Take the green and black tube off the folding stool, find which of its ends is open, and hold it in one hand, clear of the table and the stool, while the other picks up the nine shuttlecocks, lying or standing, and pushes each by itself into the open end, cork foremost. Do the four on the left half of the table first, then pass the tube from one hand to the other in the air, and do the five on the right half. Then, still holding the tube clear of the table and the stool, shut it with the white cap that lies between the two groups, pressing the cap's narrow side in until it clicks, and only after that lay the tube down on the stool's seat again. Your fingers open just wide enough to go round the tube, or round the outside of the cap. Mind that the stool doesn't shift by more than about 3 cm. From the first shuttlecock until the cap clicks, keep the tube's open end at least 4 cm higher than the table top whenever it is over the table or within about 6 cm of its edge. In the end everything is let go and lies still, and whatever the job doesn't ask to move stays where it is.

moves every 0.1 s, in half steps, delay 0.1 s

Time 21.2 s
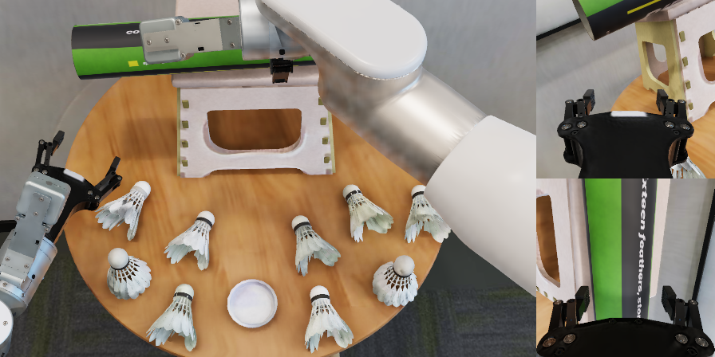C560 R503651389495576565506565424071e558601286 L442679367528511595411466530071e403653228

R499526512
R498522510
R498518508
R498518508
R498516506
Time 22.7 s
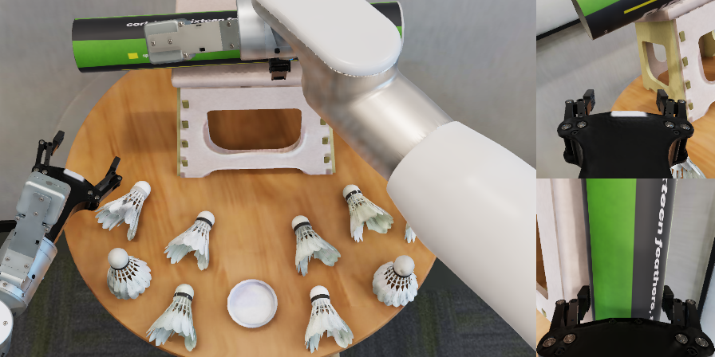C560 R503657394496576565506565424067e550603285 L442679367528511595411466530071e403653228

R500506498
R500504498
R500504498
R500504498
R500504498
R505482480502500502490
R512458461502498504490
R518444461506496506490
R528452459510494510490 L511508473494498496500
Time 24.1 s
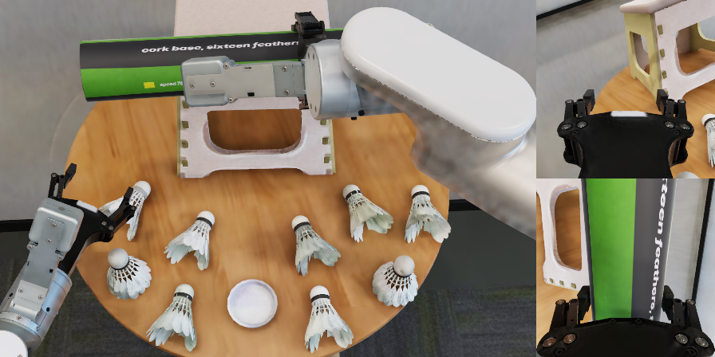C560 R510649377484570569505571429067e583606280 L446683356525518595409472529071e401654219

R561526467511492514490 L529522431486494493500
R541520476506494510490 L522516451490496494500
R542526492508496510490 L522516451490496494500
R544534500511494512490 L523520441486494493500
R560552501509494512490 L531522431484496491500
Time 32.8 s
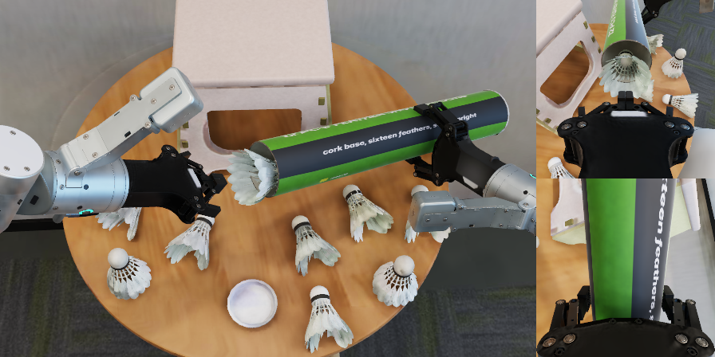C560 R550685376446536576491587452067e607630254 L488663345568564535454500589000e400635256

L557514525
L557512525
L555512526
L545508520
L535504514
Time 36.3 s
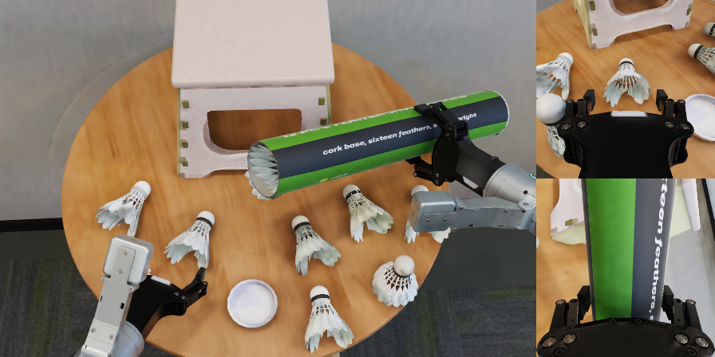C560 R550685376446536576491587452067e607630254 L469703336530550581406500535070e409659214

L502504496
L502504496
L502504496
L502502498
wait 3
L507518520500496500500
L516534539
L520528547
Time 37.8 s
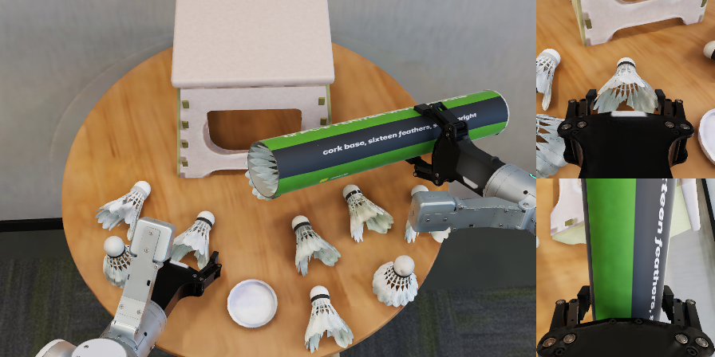C560 R550685376446536576491587452067e607630254 L473712345528550582405500533063e417662222

L500498506500500500489
L500496506
L502466504498514502500
L504436502496530504500
L496410508498534506500
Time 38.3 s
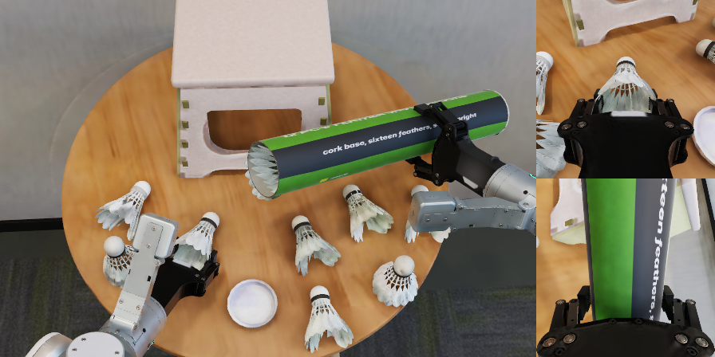C560 R550685376446536576491587452067e607630254 L475709345534553578408501540050e414660224

L494408508498532506500
L500406506498532506500
L502406504498532506500
L506402502500532506500
L510402500498532506500
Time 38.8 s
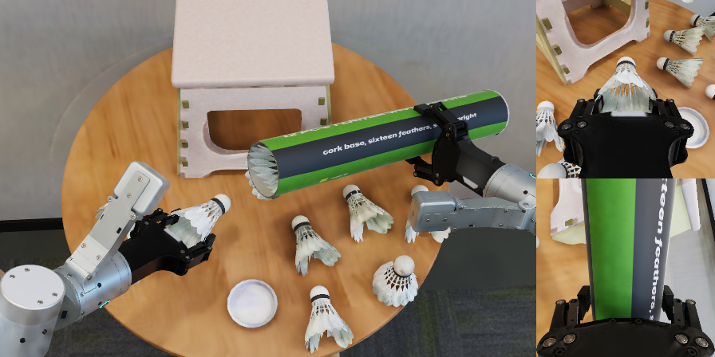C560 R550685376446536576491587452067e607630254 L476688343554558561425500566050e401651234

L514400497498532506500
L514396499498532506500
L516396497498534506500
L516396499500532504500
L504434506502516504500
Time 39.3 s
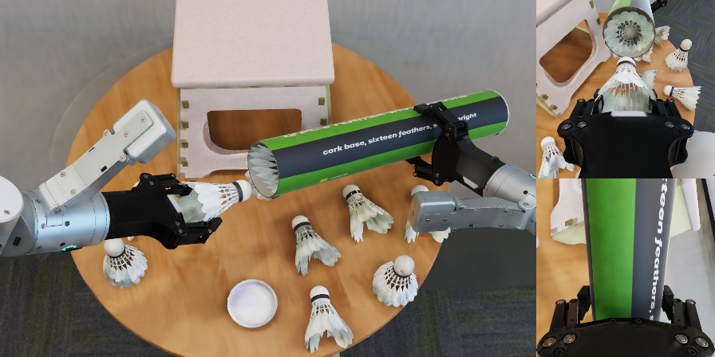C560 R550685376446536576491587452067e607630254 L482665340567563538449502586050e395639247

L496472510
L496496502
hold
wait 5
L525510515500502500500
L549520528
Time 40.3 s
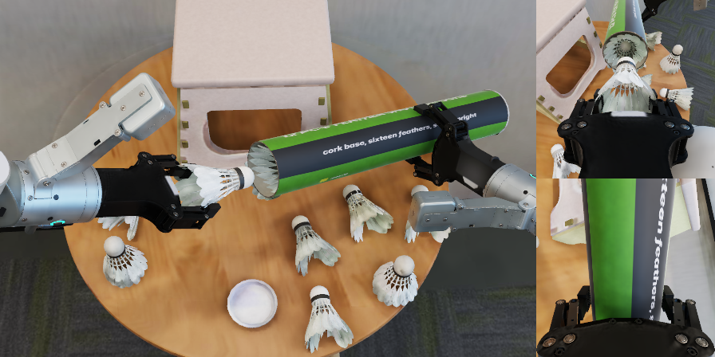C560 R550685376446536576491587452067e607630254 L482660341568564536453500588050e395635252

L547514520
L543510518
L545514524
L545514520
L535510514
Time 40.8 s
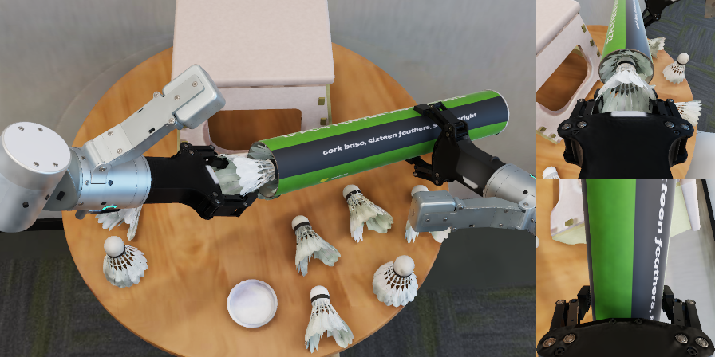C560 R550685376446536576491587452067e607630254 L493664347568564536453500589050e403637258

L518506509502502498516
L508502504502502498516
L500504500500500500511
hold
L477494487
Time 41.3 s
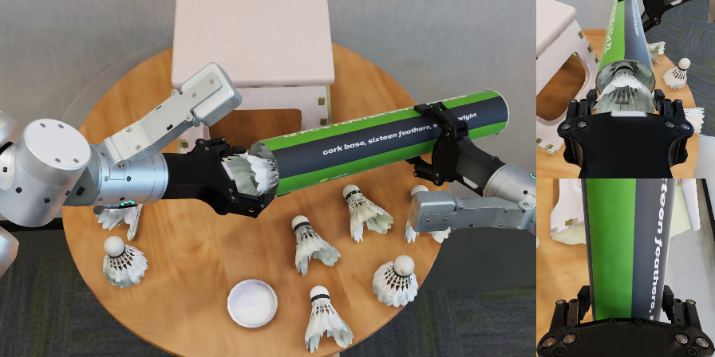C560 R550685376446536576491587452067e607630254 L496665348569563536454500589065e405638259

L457486476
L447484476
L451486476
L469492485498500500460
L486498493498500500460
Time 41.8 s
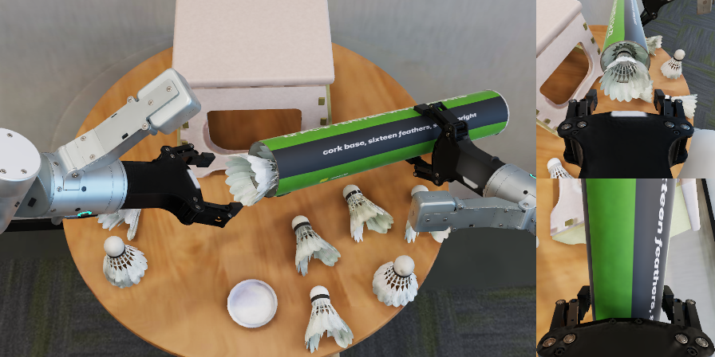C560 R550685376446536576491587452067e607630254 L487662343569563536454500589059e399636255

L502502500500500500460
L510504504500500500466
L527512511500500500478
L539514518500500500493
L551516524
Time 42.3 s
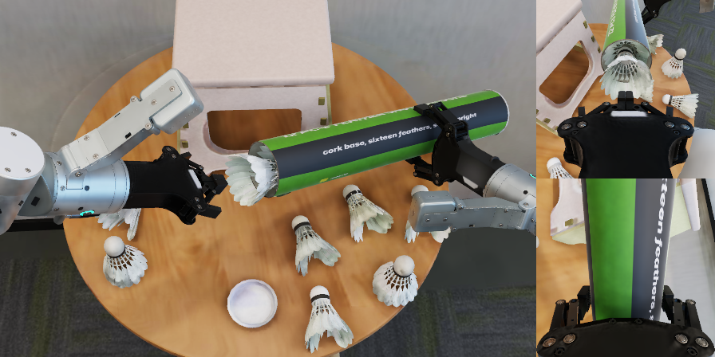C560 R550685376446536576491587452067e607630254 L489663344568564535454500589000e400636256

L555516528
L557514525
L555512526
L545508520
L535504514
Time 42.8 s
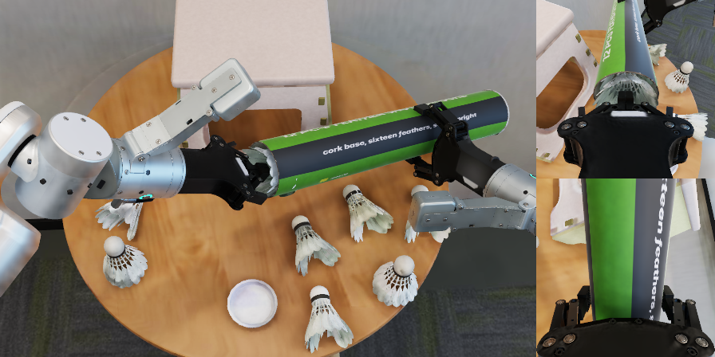C560 R550685376446536576491587452067e607630254 L501667351568564535454500589000e409638263

L502494500
L475486487
L451480478
L443478471
L443478471
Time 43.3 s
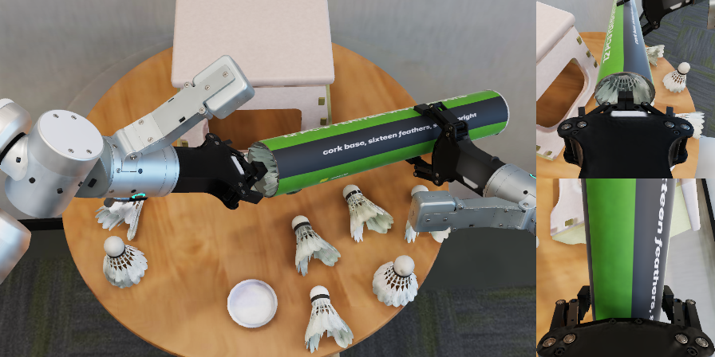C560 R550685376446536576491587452067e607630254 L497664349569564535455500589000e407637261

L439486473
L433492473500502500500
L429494473
L453498482500502500500
L455516490500506500500
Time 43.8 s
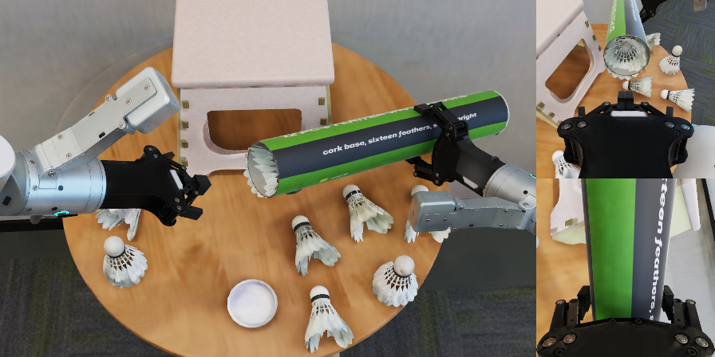C560 R550685376446536576491587452067e607630254 L482660342569563534456500590000e395634253

L446532492500512498500
L430544497498512500500
L450532498498506502500
L454532500498506502500
L450540496500512500500
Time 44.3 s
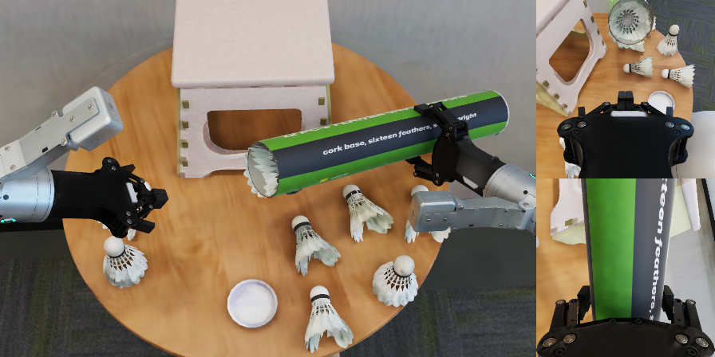C560 R550685376446536576491587452067e607630254 L470666340573563528465500594000e390630249

L436548503498512500500
L454534502498508500500
L456532504500506500500
L448538500500512500500
L438546501498512500500e501486516
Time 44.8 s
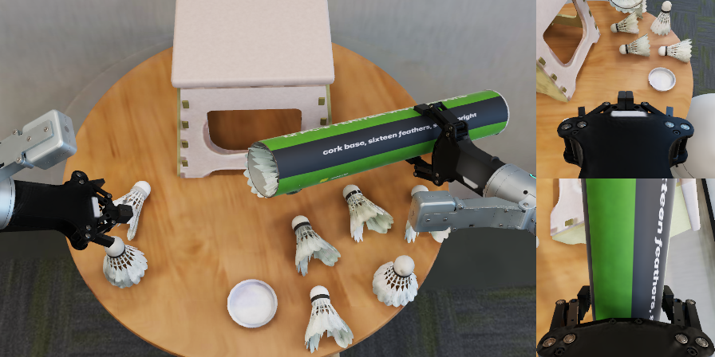C560 R550685376446536576491587452067e607630254 L458675340576562519475500597000e389629249

L460528504500508498500e499482514
L456530504500508500500
L450538502500512500500
L446546504500510500500
L464532506500506500500
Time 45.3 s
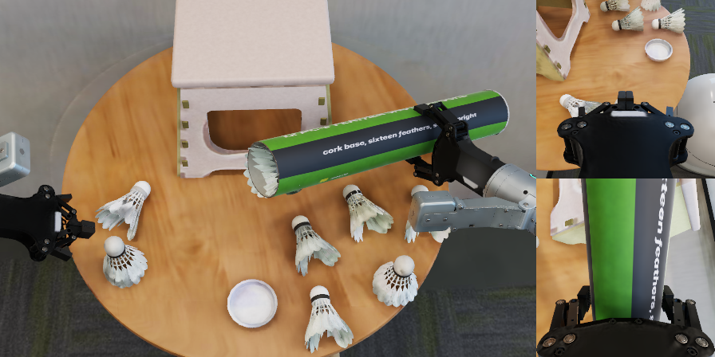C560 R550685376446536576491587452067e607630254 L445684339578562511486500599000e391627253

L478530505500504500500e511488526
L486532503500504498500e511482528
L482534501498504502500
L486526503
L492518502
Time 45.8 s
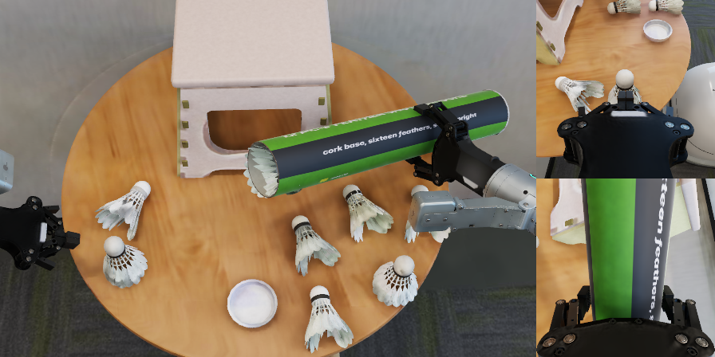C560 R550685376446536576491587452067e607630254 L439692340578562507490500600000e394626259

L494516500500502500500
L496514500e511486520
L492514502
L492514502500502502500
L496514502
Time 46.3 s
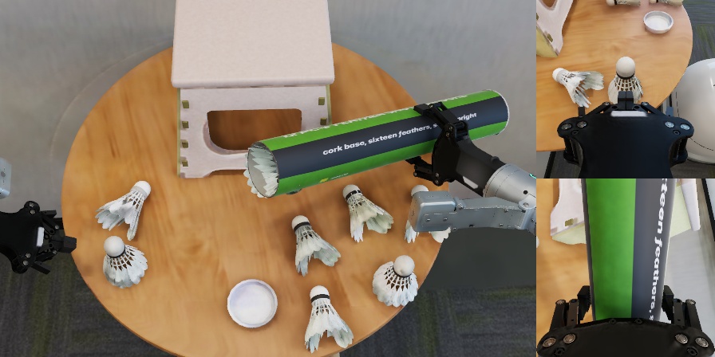C560 R550685376446536576491587452067e607630254 L437696340579561507492500600000e396624262

L496510500
L498504500
hold
hold
hold
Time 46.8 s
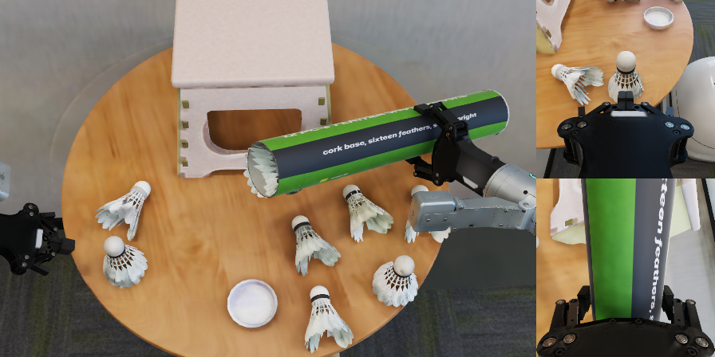C560 R550685376446536576491587452067e607630254 L436698340578562506492500600000e398623264

hold
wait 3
L522506501502502498500
L542514502
L550514498
L542510496
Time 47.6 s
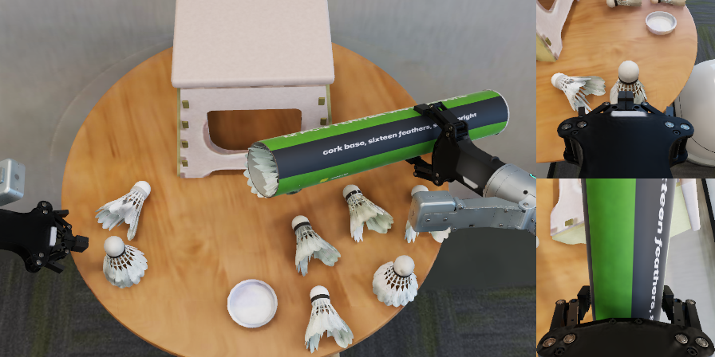C560 R550685376446536576491587452067e607630254 L441699341579561507493499600000e399623265

L534504496e498488506
L528502497e498486506
L524500499
L526498503
L528498501
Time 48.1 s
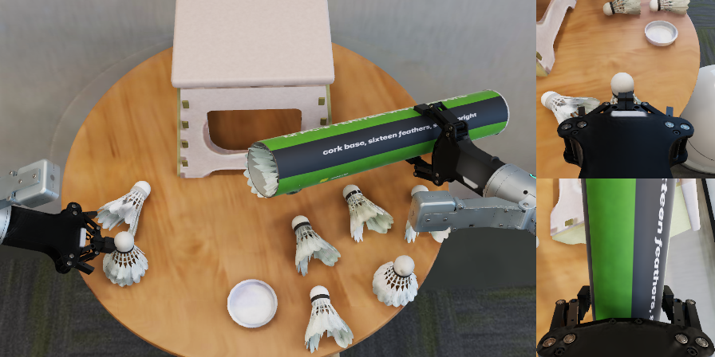C560 R550685376446536576491587452067e607630254 L450699341579561506493499600000e398622265

L530496499
L530494501
L528494501
L508490500
L490484498
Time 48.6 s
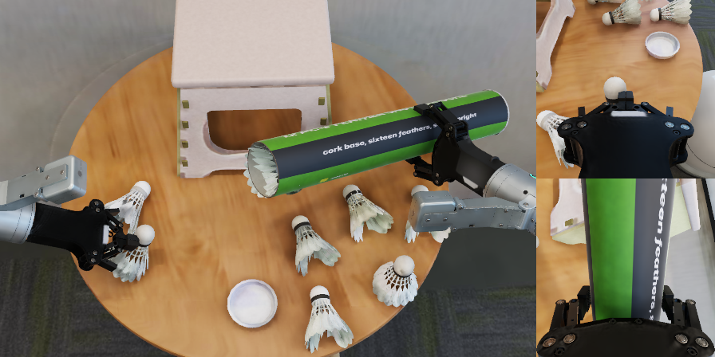C560 R550685376446536576491587452067e607630254 L457698341579561506493499600000e398621265

L472500497500492498540
L474516495502488492540
L475526489500488492540
L480524491498490494540e492502490
L482518493500492496530e494500492
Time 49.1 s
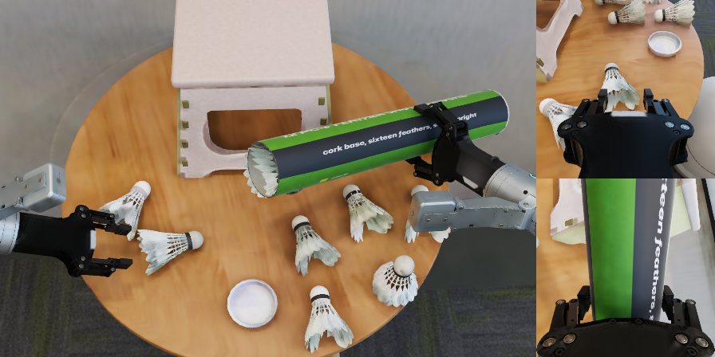C560 R550685376446536576491587452067e607630254 L453699340582556512486499599048e395622262

L482516495500494500516
L490514492500490494505
L498514490502486490500
L495518486502484492500
L495516486500486492500
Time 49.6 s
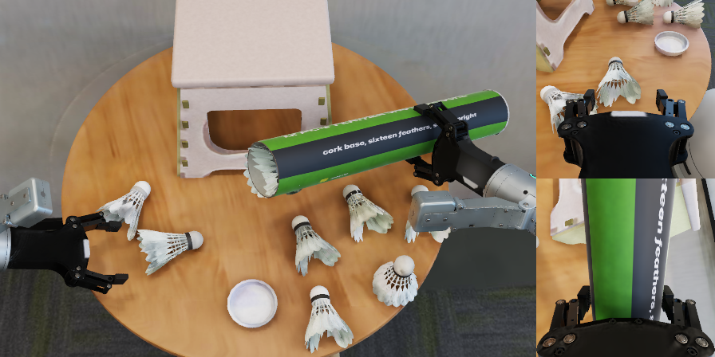C560 R550685376446536576491587452067e607630254 L451702340583552520477499597070e393623259

L498510490500494494500
L498506494
hold
hold
hold
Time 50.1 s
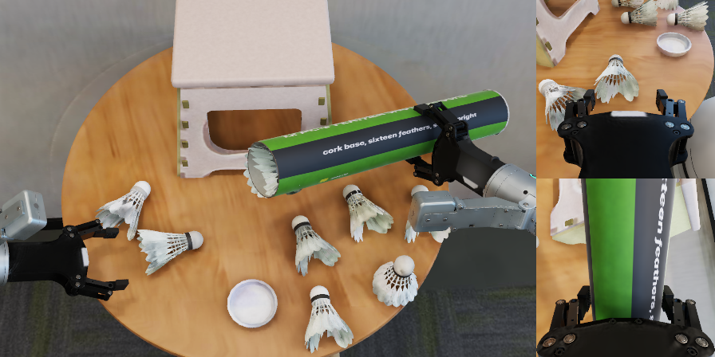C560 R550685376446536576491587452067e607630254 L450703338584549524473499596070e392624257

L512512507498486500500
L527522517498474502500
L537526512496474500500
L535528510496476500500
L535528510498486500500
L541526510
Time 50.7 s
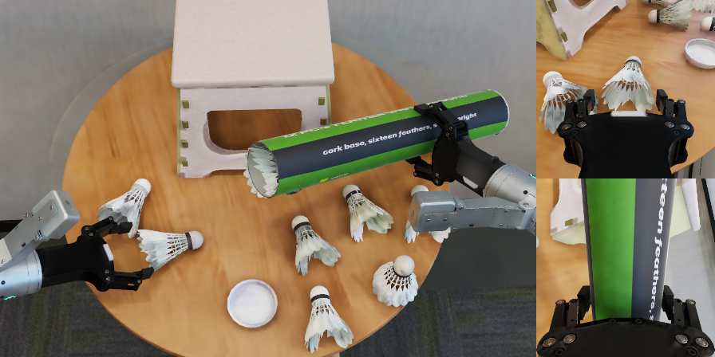C560 R550685376446536576491587452067e607630254 L456708344577550540453500588070e391625255

L531520511500500500494
L518514507500500500494
L508510502500500502480
L504506500500500502483
L502504498498500500489
